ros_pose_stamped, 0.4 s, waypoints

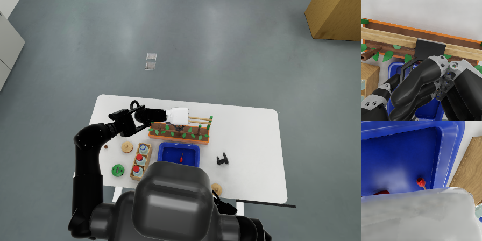R 244 29 54, 54 35 -77, -1 91 41, 34, tips -37 130 190, -36 185 197, -41 131 146, -61 134 136, -82 139 129. L 470 -3 187, -3 1 -100, 15 -99 -1, 64, tips 51 98 185, 53 194 195, 56 125 144, 76 130 135, 97 134 126. Camera -5 -34 1180, 44 2 -90, 8 -100 2
right_pose: {position: {x: 0.2436, y: 0.0285, z: 0.0541}, orientation: {x: 0.056, y: 0.938, z: 0.202, w: 0.276}}
right_gripper: {position: 0.0338}
right_thumb: {thumb_x: -0.0367, thumb_y: 0.1302, thumb_z: 0.1902}
right_index: {index_x: -0.0359, index_y: 0.1852, index_z: 0.1975}
right_middle: {middle_x: -0.0413, middle_y: 0.1306, middle_z: 0.1457}
right_ring: {ring_x: -0.0614, ring_y: 0.1337, ring_z: 0.1362}
right_little: {little_x: -0.0823, little_y: 0.1394, little_z: 0.1285}
left_pose: {position: {x: 0.4704, y: -0.0032, z: 0.1866}, orientation: {x: -0.997, y: -0.074, z: 0.014, w: 0.004}}
left_gripper: {position: 0.0640}
left_thumb: {thumb_x: 0.0511, thumb_y: 0.0976, thumb_z: 0.1850}
left_index: {index_x: 0.0534, index_y: 0.1943, index_z: 0.1945}
left_middle: {middle_x: 0.0558, middle_y: 0.1246, middle_z: 0.1436}
left_ring: {ring_x: 0.0764, ring_y: 0.1297, ring_z: 0.1346}
left_little: {little_x: 0.0967, little_y: 0.1337, little_z: 0.1255}

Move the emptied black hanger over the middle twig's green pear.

right_pose: {position: {x: 0.2434, y: 0.0282, z: 0.0549}, orientation: {x: 0.059, y: 0.938, z: 0.203, w: 0.275}}
right_gripper: {position: 0.0428}
right_thumb: {thumb_x: -0.0366, thumb_y: 0.1311, thumb_z: 0.1900}
right_index: {index_x: -0.0359, index_y: 0.1848, index_z: 0.1975}
left_pose: {position: {x: 0.4703, y: -0.0031, z: 0.1850}, orientation: {x: -0.997, y: -0.074, z: 0.014, w: 0.004}}
left_gripper: {position: 0.0263}
